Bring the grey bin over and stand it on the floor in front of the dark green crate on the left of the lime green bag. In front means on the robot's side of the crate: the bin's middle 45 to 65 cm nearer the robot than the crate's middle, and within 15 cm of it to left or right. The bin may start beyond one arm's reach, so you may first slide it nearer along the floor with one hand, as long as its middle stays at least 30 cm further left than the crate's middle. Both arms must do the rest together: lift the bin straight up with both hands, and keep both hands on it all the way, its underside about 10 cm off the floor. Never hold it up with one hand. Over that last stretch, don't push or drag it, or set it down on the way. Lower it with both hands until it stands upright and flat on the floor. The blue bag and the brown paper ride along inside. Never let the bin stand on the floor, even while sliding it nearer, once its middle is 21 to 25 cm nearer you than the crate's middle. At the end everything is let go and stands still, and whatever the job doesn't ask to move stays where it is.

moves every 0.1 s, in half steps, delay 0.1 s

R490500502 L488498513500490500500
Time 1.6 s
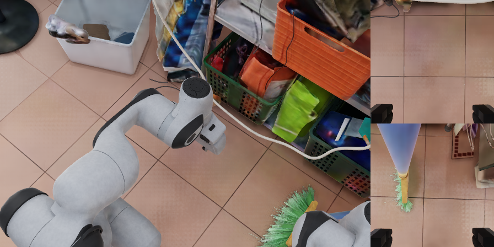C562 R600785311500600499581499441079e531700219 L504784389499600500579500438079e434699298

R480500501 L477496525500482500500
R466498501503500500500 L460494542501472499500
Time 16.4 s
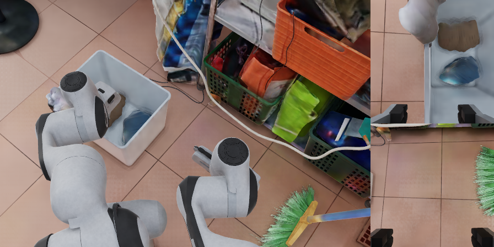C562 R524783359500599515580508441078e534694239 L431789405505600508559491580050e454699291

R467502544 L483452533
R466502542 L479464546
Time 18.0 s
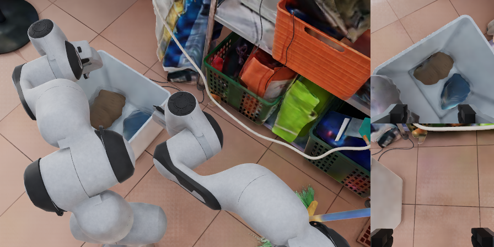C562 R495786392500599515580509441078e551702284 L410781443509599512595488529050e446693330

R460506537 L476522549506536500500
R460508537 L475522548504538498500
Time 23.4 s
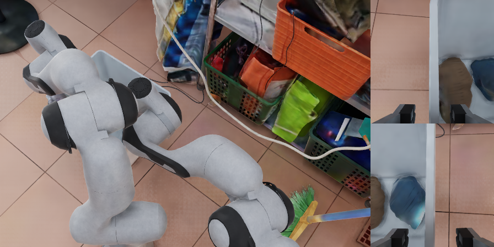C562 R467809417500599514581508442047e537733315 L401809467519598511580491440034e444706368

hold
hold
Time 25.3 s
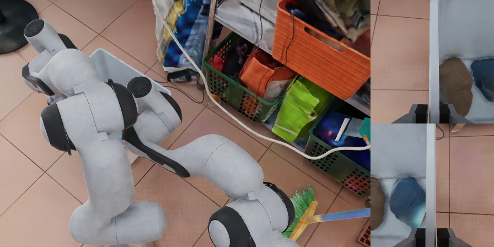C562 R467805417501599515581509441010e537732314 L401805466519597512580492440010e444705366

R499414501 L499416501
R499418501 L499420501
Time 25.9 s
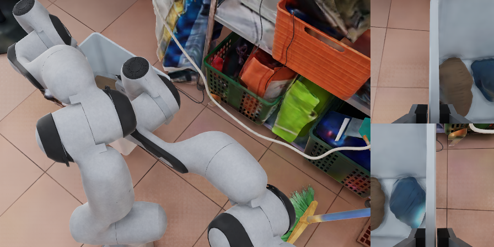C562 R467785417501599515580508441010e536727311 L401784467519597512580491440010e444701358

hold
hold
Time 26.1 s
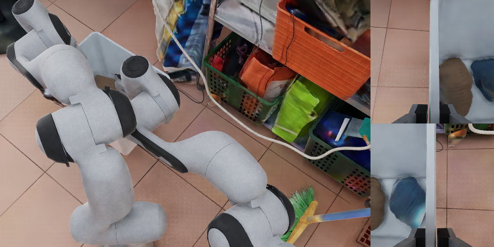C562 R467784417501599515580508441010e535727311 L401784466519597511580491440010e444701358

R499496501 L499496501
hold
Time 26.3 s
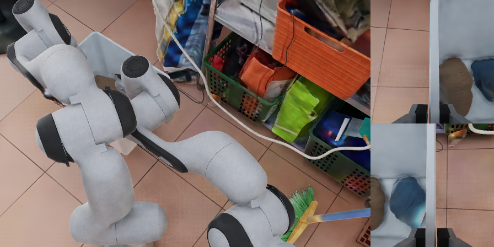C562 R467784417501599515580508441010e535727311 L401784467519597511580491440010e444701358

hold
hold
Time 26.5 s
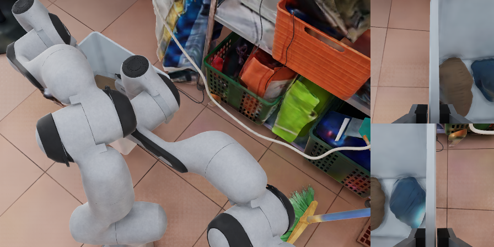C562 R467784417500599515581509441010e535727311 L400784467519597511580491440010e444701358

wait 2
R512500487 L514500488
R523500475 L525500477
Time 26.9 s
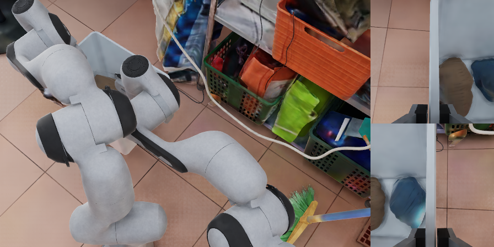C562 R467784417500599515581508441010e536726310 L401784466519597511580491440010e445700358

R540500458 L543498460
R545500449 L548498455500502500490
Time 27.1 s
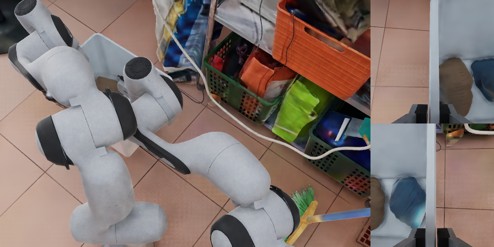C562 R470784414501599515581508441010e538723308 L404784464519597511580491440010e445699355

R548502446500502500491 L552500453
R546502448 L551502454
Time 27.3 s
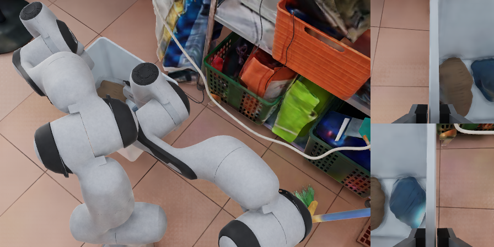C562 R475783409501599515580508441010e542717303 L409783459520597511579491439010e446697349

R546504450 L549502453
R548504449 L549500453501502501490
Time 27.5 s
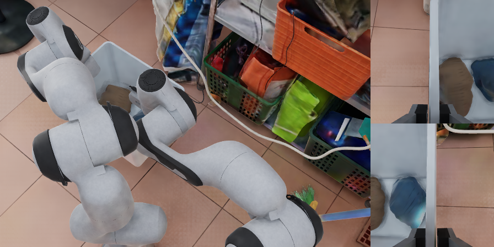C562 R480783405501599514580508441010e545712298 L414784455520597511579491439010e447695344

R549502447501502501491 L552500453
R548502449 L554500454
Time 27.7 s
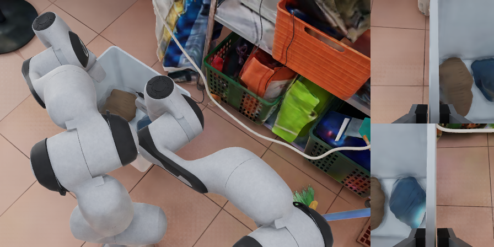C562 R485783400501599514580508440010e547707293 L419784450519598511578491439010e447694338

R548502449 L551500454
R546502450 L551502454
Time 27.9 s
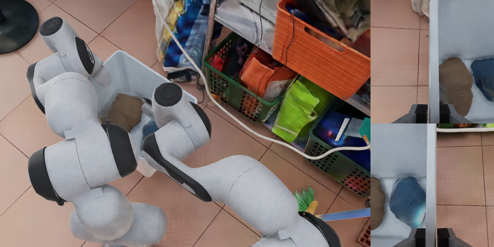C562 R490783395501599515579508440010e548703287 L424783445519598511578491438010e447693332

R549500450 L552500456
R549500450500502500491 L552500456501500499490
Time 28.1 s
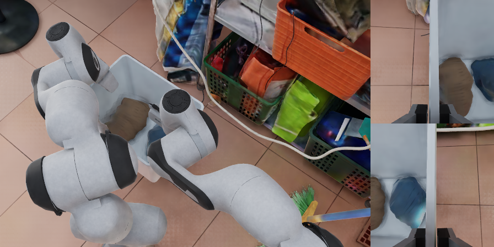C562 R495783390501599515579508440010e548700281 L429783441519598510578491438010e447692326

R548500452 L552500456
R548502452 L551502457
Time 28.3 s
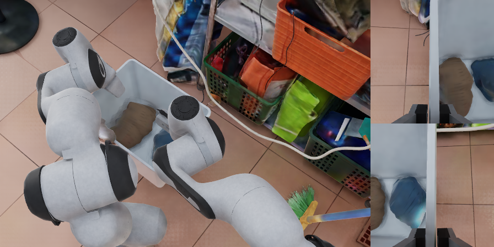C562 R500783385501599514579508439010e547697274 L435783436520597510578491438010e447692321

R549504453 L554500457
R552502453 L554500457
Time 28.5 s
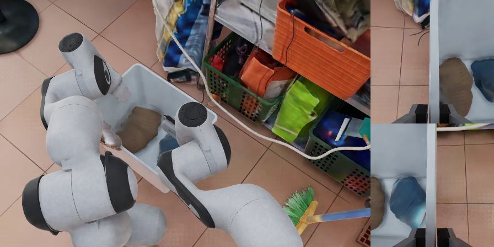C562 R505783381501599514579508439010e545695268 L440783432520597510578491438010e447693315

R552502453 L554500457
R552502453 L554500457
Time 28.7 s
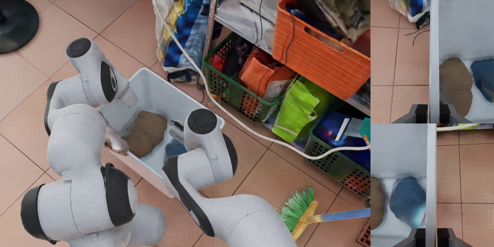C562 R510783376501599514579508439010e543694261 L445783427520597510578491438010e447694310

R551510457 L553508462
R548518460 L550516462
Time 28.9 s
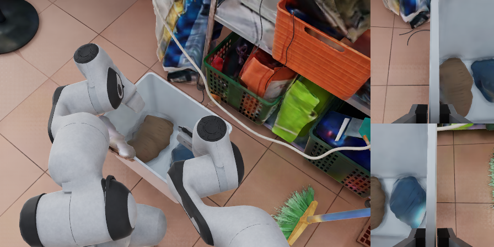C562 R515783372501599514579508439010e542693255 L451784423520597510578491438010e447695305

R536542471 L536540473
R522558479 L525556482
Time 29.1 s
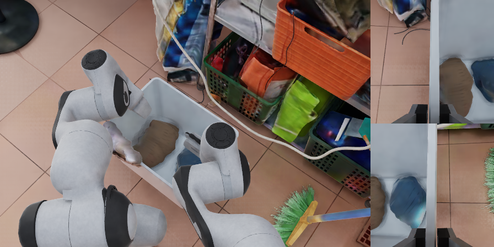C562 R520786368501599514579508439010e541693252 L455786419520597510578491438010e447695302

R508570491 L511568494
R506566497 L507564498
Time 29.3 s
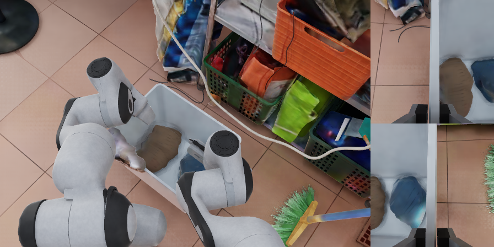C562 R522792366501599514579508439010e541693252 L457792418520598510578491438010e447695303

R503540500 L503540503
R503532500 L503532503
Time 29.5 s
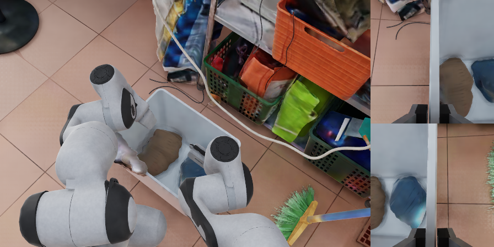C562 R522798366500599514579508439010e542693256 L457798417519598511578491438010e447694306

R500528500 L503530503
R500536500 L501538501
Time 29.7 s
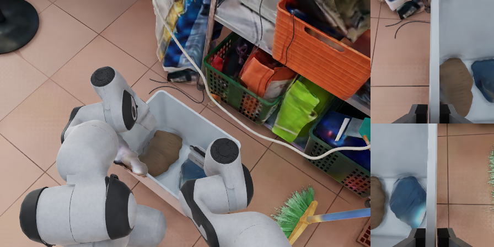C562 R522800366501599514579508439010e543693258 L457801417520597511578491438010e447694308

R501532499 L501532501
R501516501 L503516503
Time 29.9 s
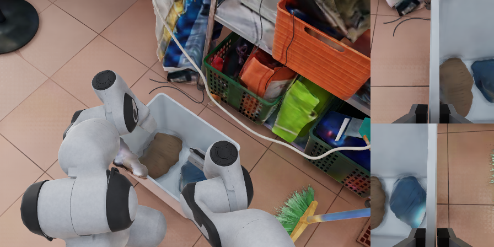C562 R522804366501599514579508439010e544694260 L457804417520597510578491438010e447693311

R501512499 L501512501
R501516499 L501514501
